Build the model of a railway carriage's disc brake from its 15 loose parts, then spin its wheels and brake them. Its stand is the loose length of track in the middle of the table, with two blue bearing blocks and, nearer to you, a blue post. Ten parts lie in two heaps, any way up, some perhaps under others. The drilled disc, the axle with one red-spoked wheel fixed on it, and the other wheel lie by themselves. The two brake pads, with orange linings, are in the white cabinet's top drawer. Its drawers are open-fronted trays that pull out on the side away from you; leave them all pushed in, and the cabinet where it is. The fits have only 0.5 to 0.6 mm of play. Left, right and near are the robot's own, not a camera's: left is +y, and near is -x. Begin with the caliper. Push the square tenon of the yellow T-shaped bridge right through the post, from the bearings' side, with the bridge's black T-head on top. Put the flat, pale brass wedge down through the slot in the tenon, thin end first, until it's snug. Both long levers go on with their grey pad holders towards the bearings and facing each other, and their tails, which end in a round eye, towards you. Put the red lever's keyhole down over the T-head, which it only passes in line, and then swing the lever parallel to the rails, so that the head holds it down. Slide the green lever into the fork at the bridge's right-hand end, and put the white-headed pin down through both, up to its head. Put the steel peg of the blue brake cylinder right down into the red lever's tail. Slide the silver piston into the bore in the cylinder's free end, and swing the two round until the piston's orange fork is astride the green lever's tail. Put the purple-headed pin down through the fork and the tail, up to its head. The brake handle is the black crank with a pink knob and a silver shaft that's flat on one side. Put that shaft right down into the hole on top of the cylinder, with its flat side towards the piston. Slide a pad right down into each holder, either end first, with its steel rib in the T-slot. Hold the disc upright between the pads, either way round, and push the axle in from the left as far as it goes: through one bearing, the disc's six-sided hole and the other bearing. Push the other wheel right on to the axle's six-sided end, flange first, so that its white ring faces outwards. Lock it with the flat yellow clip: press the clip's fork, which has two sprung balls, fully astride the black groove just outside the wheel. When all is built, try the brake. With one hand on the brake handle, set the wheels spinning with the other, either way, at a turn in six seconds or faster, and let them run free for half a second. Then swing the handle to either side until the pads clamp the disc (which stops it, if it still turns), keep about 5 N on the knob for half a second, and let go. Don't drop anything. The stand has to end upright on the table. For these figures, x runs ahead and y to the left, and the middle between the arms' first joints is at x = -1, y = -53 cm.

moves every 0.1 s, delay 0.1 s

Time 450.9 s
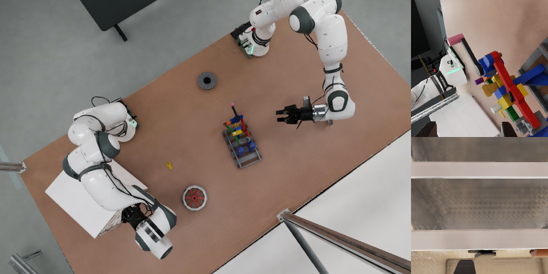C580 R393804216429546553441501419000e391719267 L594809331407537499534584458056e612718419

R502512513494503489500
R503510512494503489500
R504507512496502492500
R505507511498502493500
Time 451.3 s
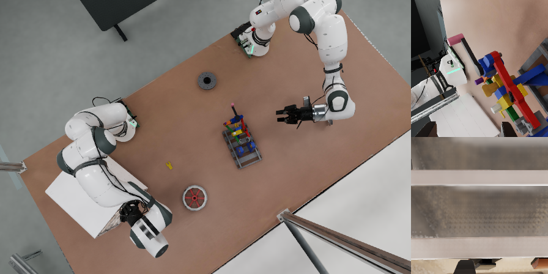C580 R392805217432554550441500419000e388715270 L594809331407537499534584458056e612718419

R506507511499502495500
R506507510500502495500
R505507510500502496500
R504505508500502497500
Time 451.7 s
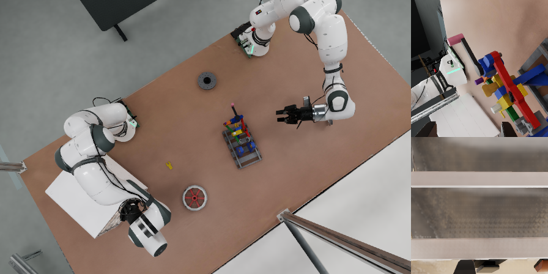C580 R393806218434556550441502420000e387714272 L594809331407537499534584458056e612718419

R502503505
R502501502
R501500500
hold
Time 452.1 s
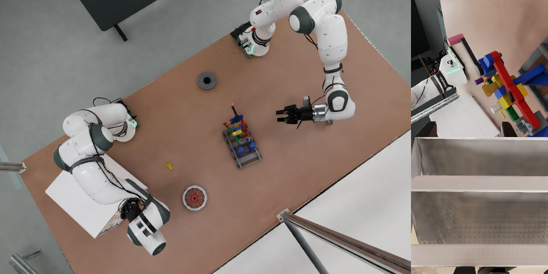C580 R394807220435557551440502420000e387713273 L594809331407537499534584458056e612718419

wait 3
R501500499
R502500498499500499500
R504500496
R506500495498500498500
R509500493497500496500
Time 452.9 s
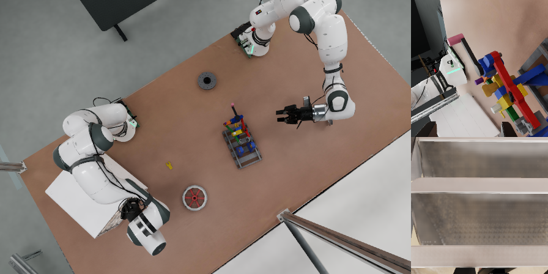C580 R394807219436558550440502420000e387713273 L594809331407537499534584458056e612718419

R512499491496500495500
R516500488494501492500
R518500486493501490500
R520500483490501487500
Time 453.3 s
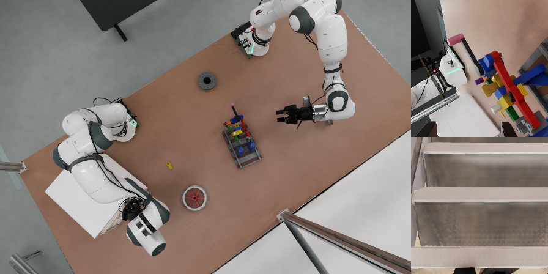C580 R398808217441566547439502421000e386711275 L594809331407537499534584458056e612718419

R521500482489500485500
R522500481488500484500
R522500481489499485500
R524501480490499486500
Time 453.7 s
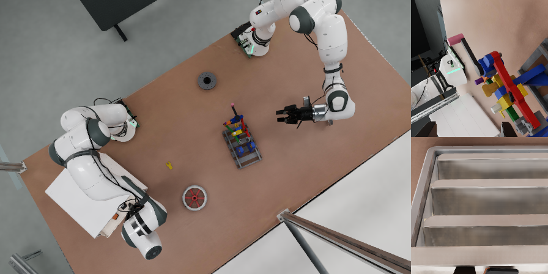C580 R406808211453579539438501422000e384709278 L594809331407537499534584458056e612718419

R526501479491498487500
R529502477493498489500
R531503475494498490500
R533502473494498490500
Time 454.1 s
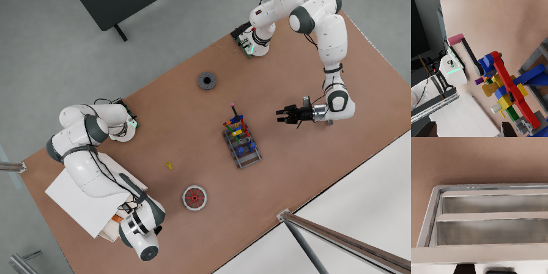C580 R413808206461586532438501422000e384708280 L594809331407537499534584458056e612718419

R536502471494498490500
R536503470495498490500
R535504470495499491500
R531505473497499493500
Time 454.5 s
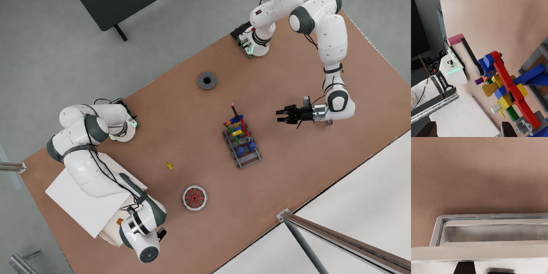C580 R422807199470593524439501421000e384708279 L594809331407537499534584458056e612718419

R526507476498499494500
R518506483500499496500
R511504489
R505495493500499498500
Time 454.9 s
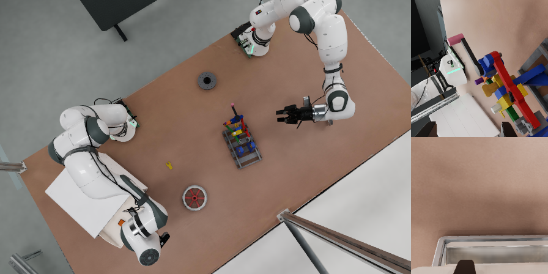C580 R426808195474594522439501421000e384709279 L594809331407537499534584458056e612718419

R502487496500499497500
R500475497498499496500
R497463498497499495500
R488453498496498494500
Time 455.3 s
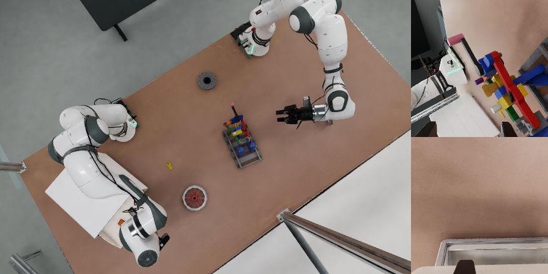C580 R427801194478596519437501422000e383707282 L594809331407537499534584458056e612718419

R479448500495497493500
R464446501495497493500
R452446503494497492500
R447452503494497493500
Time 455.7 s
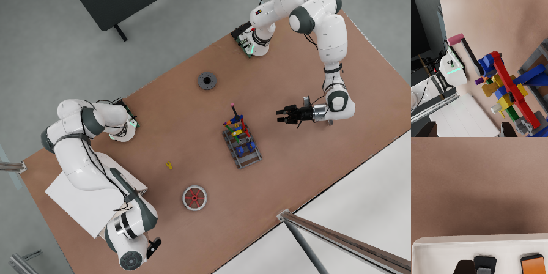C580 R421787193485598513437501422000e380702290 L594809331407537499534584458056e612718419

R448457503493497493500
R459469503494497494540
R470479503496496496540
R483490502498496498540
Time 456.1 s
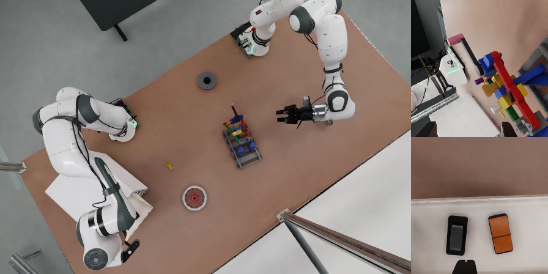C580 R406774193491599506437499423023e376698301 L594809331407537499534584458056e612718419

R493497501499496498532
R498501500500496499518
R498502499501496499505
R497501499501496499500
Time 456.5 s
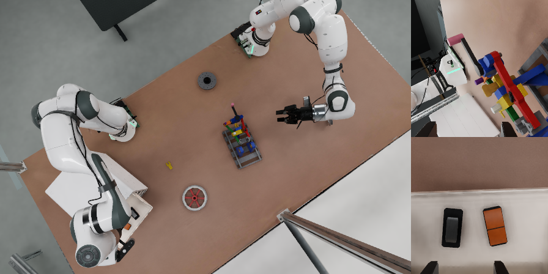C580 R406774193491599506437499423048e375698303 L594809331407537499534584458056e612718419

R497500499501496499500
R498500499500497499500
hold
hold
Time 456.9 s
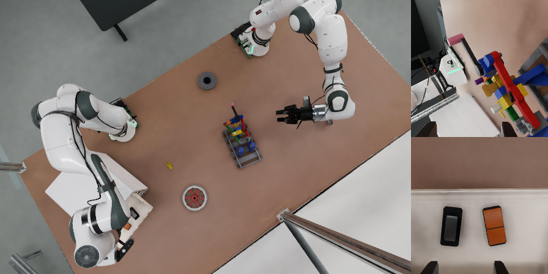C580 R405774193492600506439500421048e375698303 L594809331407537499534584458056e612718419

hold
hold
hold
hold
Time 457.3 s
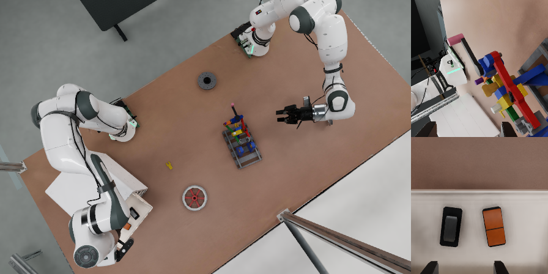C580 R405774193492600506440500420048e375698303 L594809331407537499534584458056e612718419

hold
hold
hold
R496503499500499499505
R494506497500497499505
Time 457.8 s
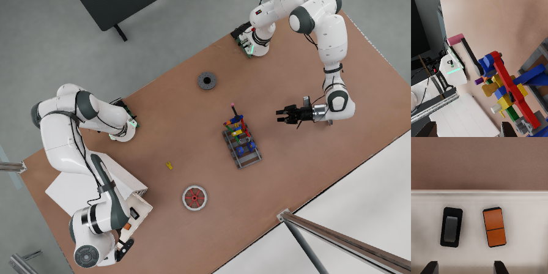C580 R405774193492600505440500420048e375698303 L594809331407537499534584458056e612718419

R486515493499494497500
R481523491499491495500
R476528489499489493500
R473530490499488493500
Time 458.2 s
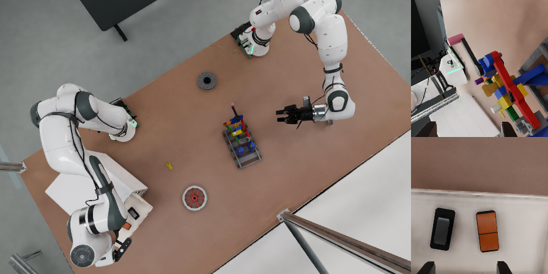C580 R401780190496600504446501416053e374698303 L594809331407537499534584458056e612718419

R477524492499491495500
R483518494499493496500
R492510497499495498500
R497504498499497499500
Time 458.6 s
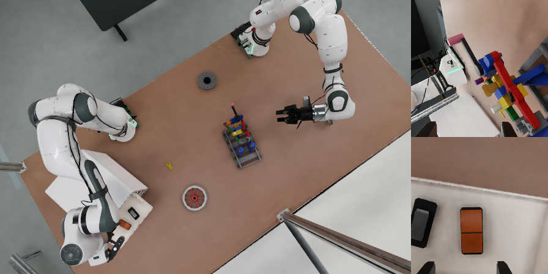C580 R395786188501600502453503412053e373698303 L594809331407537499534584458056e612718419

hold
hold
hold
hold
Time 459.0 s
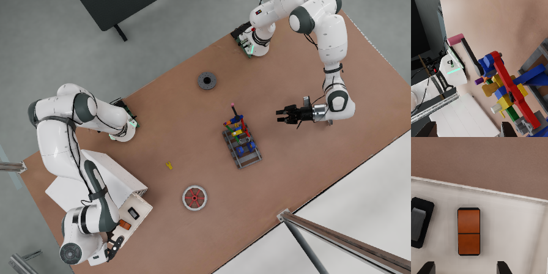C580 R394786187501600502454502411053e373698303 L594809331407537499534584458056e612718419

hold
hold
hold
hold
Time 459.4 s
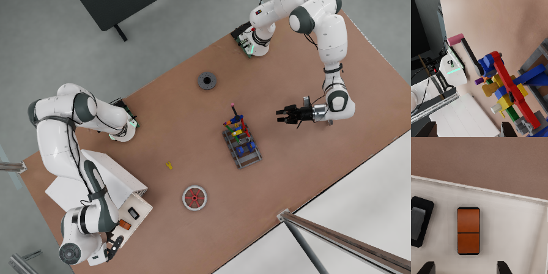C580 R394786187501600502454502411053e373698303 L594809331407537499534584458056e612718419

hold
hold
R500505501
R500509501
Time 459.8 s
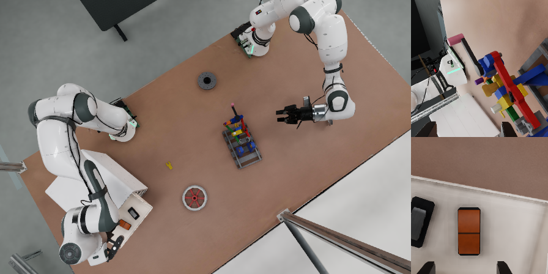C580 R394787188501600502455502411053e373698303 L594809331407537499534584458056e612718419

R501521501
R501531500499500500500
R501540500498500501500
R502546500
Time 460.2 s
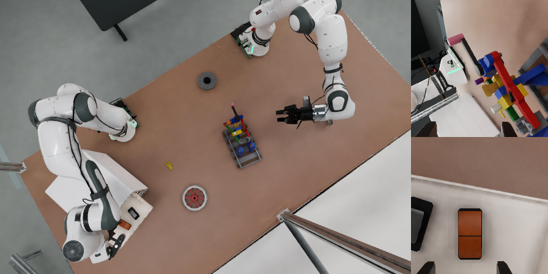C580 R394793188501600501455501411053e373698303 L594809331407537499534584458056e612718419

R501543499
R501539497
R501530495
R501524493
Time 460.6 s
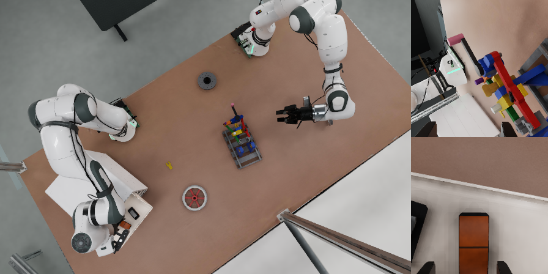C580 R394804190502600500455501411053e373698302 L594809331407537499534584458056e612718419

R501517492
R502513492
R502509492
R501508492
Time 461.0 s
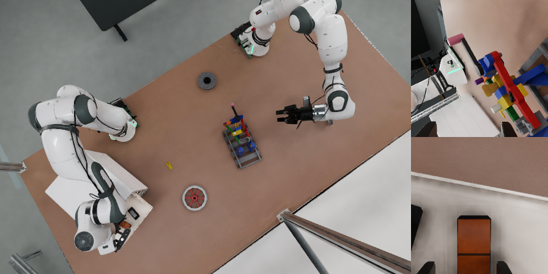C580 R395807190502600500455501411053e373698301 L594809331407537499534584458056e612718419

R501507492
R501507492
R501507493
R501507493
R501506493
R501504494
R500501494
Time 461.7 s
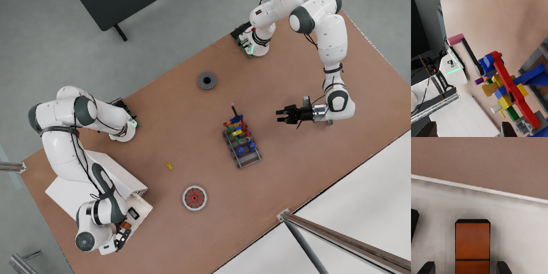C580 R395809189502600500455501411053e373698299 L594809331407537499534584458056e612718419

R500498495
R500497497
R500498500
R499499502
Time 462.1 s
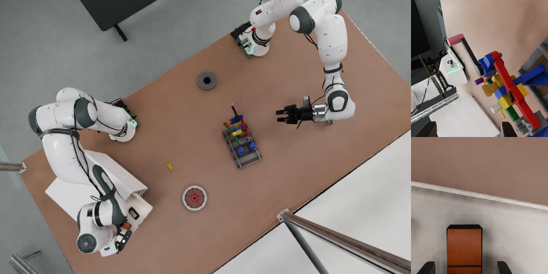C580 R395809187501600499455500411053e373699298 L594809331407537499534584458056e612718419

R499499503
R498499503
R498499503
R498499503
R499499502
R499499502
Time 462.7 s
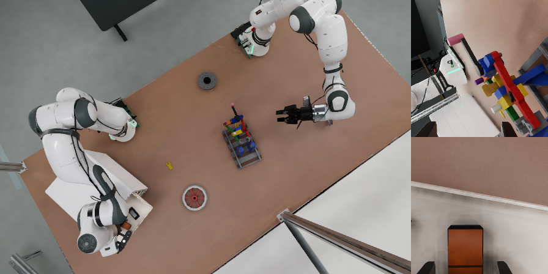C580 R395809188501600500455500411053e373699298 L594809331407537499534584458056e612718419

hold
hold
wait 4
R499499501499500500460
R499499501499500500460
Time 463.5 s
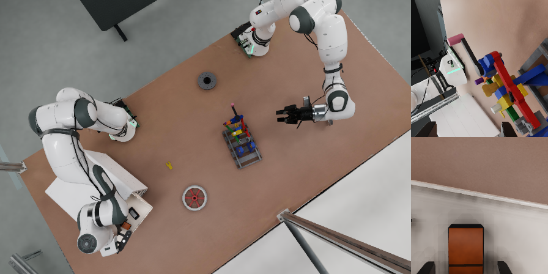C580 R395809188500600500454500411051e373699298 L594809331407537499534584458056e612718419

R500499501499500500460
R500499501499499500467
R500499501499499500473
R500500501499500500473
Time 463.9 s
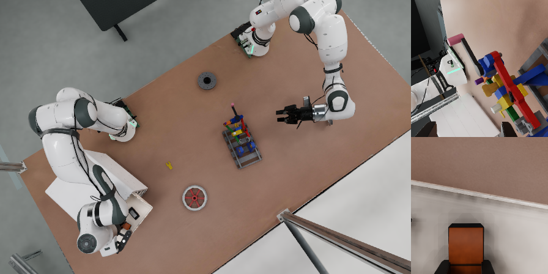C580 R395809188500600500455500411028e373699298 L594809331407537499534584458056e612718419

R499500501500500500473
hold
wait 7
R500497500 L493496499500499500495
R500494500 L487491498500499501495
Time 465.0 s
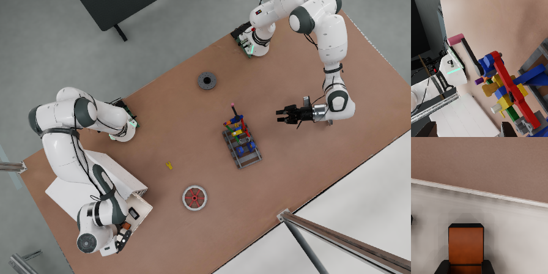C580 R395809188500600500454500411028e373699299 L594809331407537499534584458056e612718419

R501483500 L471481496499497502495
R501473501 L456471496499496503500
R508463509502499499490 L439460498499494503500
R515457515504498498490 L428454499499493503500
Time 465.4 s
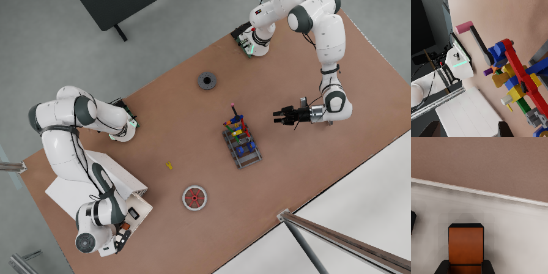C580 R395802189500600500455499411028e373698302 L582801327405532496530586458050e607715422

R531460529508497495490 L422451501499492503500
R545466540511496492490 L421451503499491503500
R558475551514494490490 L428457505499491502500
R565482557515493488490 L437463506499492502500
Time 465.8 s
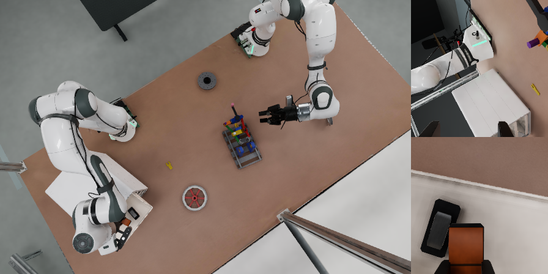C580 R403793199502600507457508410028e374697308 L561787324404526491527587458050e600708428

R568486560516493487490 L454473508499493501500
R569487561516493487490 L468482507500494500500
R568487562516493487490 L484492507500495499500
R567487563516493486490 L494498506500496498500
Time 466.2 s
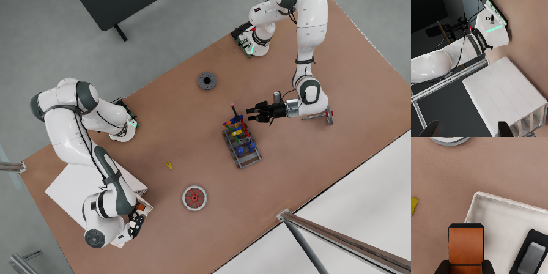C580 R421789218510597523464525410028e375696312 L548779324404523487527587458050e595704434

R567487563516494486490 L498501505500496498500
R566487564515494486490 L499502505500497498500
R566486564515495486490 L499501505500497498500
R566486565515495486490 L499501505500497498500
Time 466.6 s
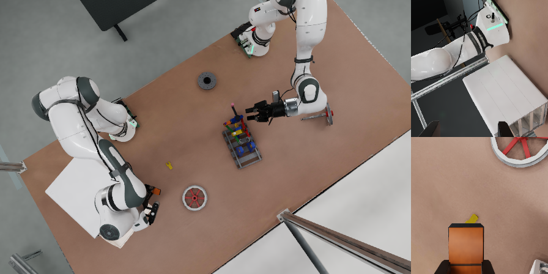C580 R440786237519590538474542413028e376696315 L548779324404524487527587459050e594704436

R566486566516495486490 L499500505
R565488566516496486490 L498499504
R566491565516496486490 L499498503
R566493565516497486490
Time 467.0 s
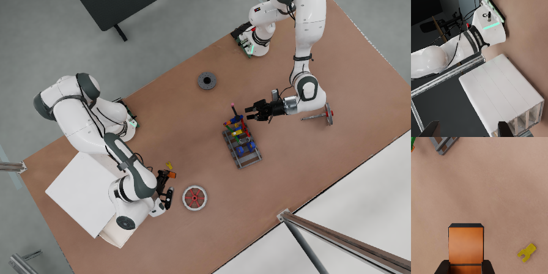C580 R460784259527580554486558420028e377696317 L547779325405525484530586459050e594703438

R566496565516497486490
R567498564516497485490 L502501498
R568501561516497485490 L501501498
R570503559516497484490 L500501498
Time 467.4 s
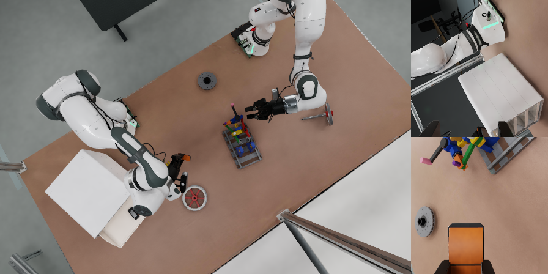C580 R477784280533568565496570429028e378697317 L548779325405525484530586459050e593702439

R571504558516497484490 L499501498
R572504557516497483490 L499501498
R573504557517498483490 L500501498
R574503557517498483490 L500501498
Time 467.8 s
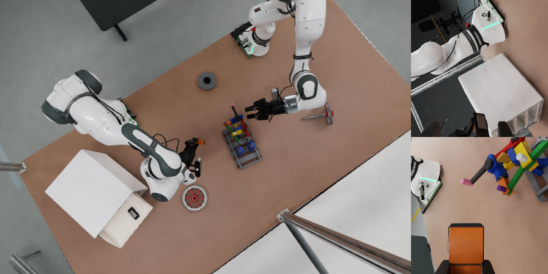C580 R492785297538556574507578437028e382697315 L548779326405525484530586459050e593702439

R574503557517498483490 L500501498
R575502557517498483490 L500501498
R571499551516499484490 L500501498
R568497545516499485490 L500501498
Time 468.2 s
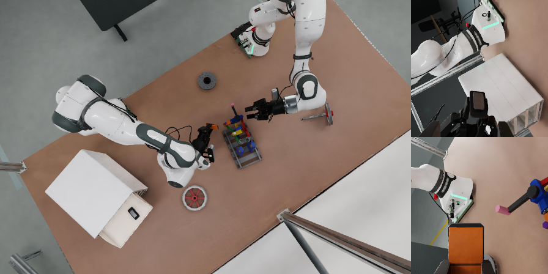C580 R508788316541541581519583448028e388699309 L548779326405525484530586459050e593702438

R557494531513500487490 L500501498
R549493521511501489490 L500500498
R537491509509502492490 L500499498
R529490502507503493490
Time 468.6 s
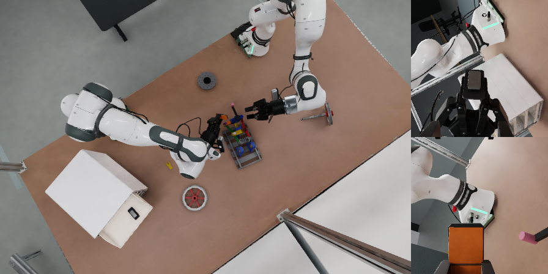C580 R518790326542531585526586455028e395702303 L548779325405525484530587460050e594702438

R523489498506503494490
R521489498505503495490
R520490498505503495490
R519490498505503496490
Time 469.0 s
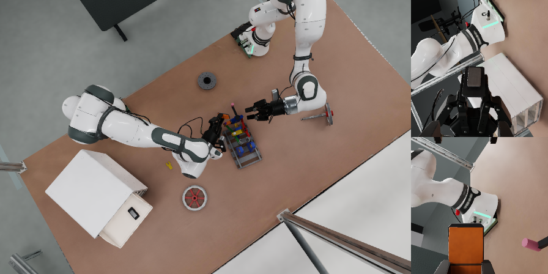C580 R520789326543530585527586456028e396703301 L548779325405525484530586459050e594703438

R516493498504502496490
R511496499503501498490
R507499499
R503500499
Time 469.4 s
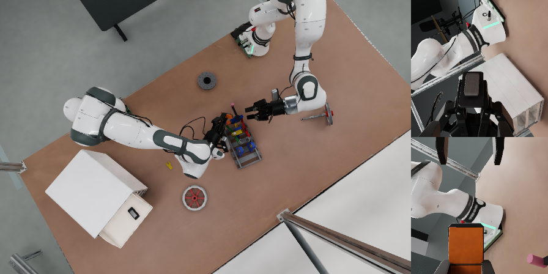C580 R524787326545525586529586459028e398704299 L548779325404525484529587459050e594703438

hold
R498499499
R497498499
R497499500
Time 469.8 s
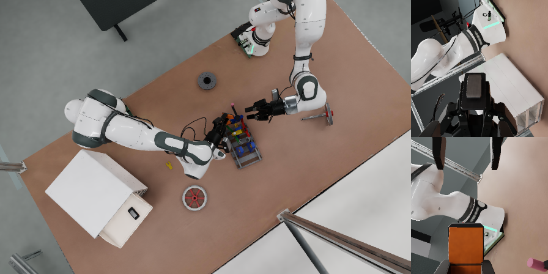C580 R525787326545525586529587459028e398705298 L548779325404525484529587459050e594703438

R497499500
R497499501
R497499501
R497499501 L497501500
R497499500 L494502499
R497499500 L485504498
R497499500 L478506497
R497500500 L471509494501498500500
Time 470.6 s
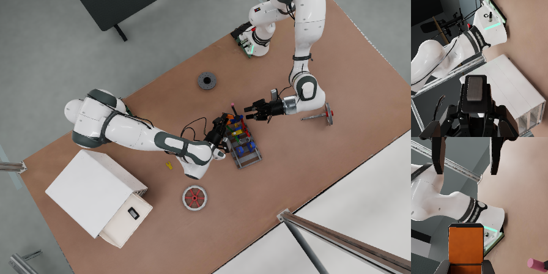C580 R525787326545525586529586459028e398704298 L544779325404524486528587459050e593703437

R497500500 L467512493
R497501501 L469512494501497499500
R497502501 L472512495
R498501500 L480510497
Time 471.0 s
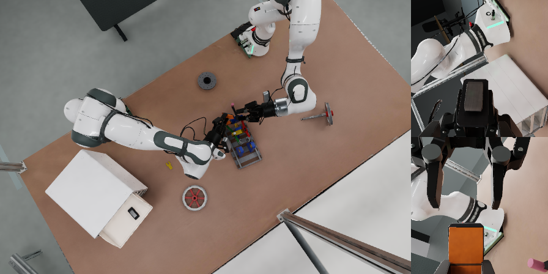C580 R524787326545525585529586459028e398704299 L534782323404524485528587460050e591703435

L485508498
L491507498
L494506499
L497505499
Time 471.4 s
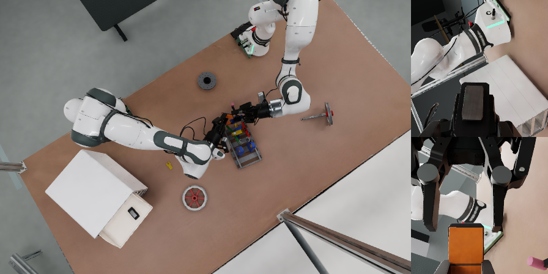C580 R524787326545526585529586459028e398704299 L531782322404524485528587460050e591704435

L498505499
L499504499
L499504499
L499504499
L499504499
L499504501
